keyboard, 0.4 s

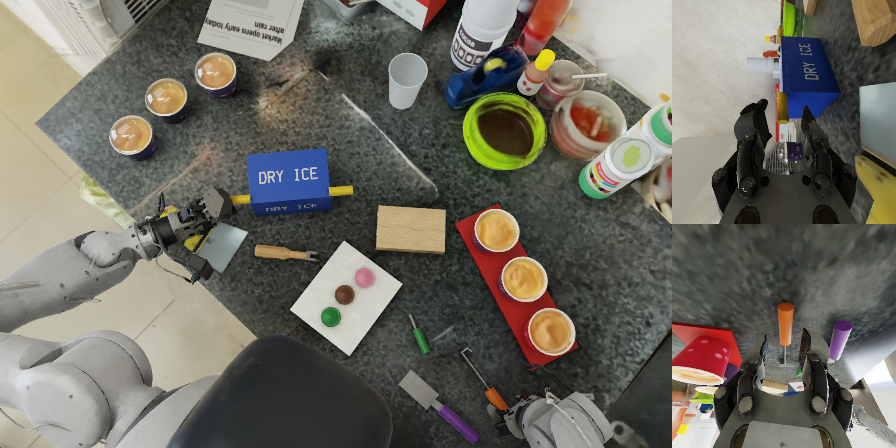R 324 1129 -53, -5 100 8, -82 1 -57, 44. L -211 1084 330, 91 3 41, 0 100 -9, 41. Camera 1174, 0 97 26, 100 0 0

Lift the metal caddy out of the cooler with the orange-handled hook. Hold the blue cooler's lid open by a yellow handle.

R> a1 f13 L> d10 w6 e2 x1
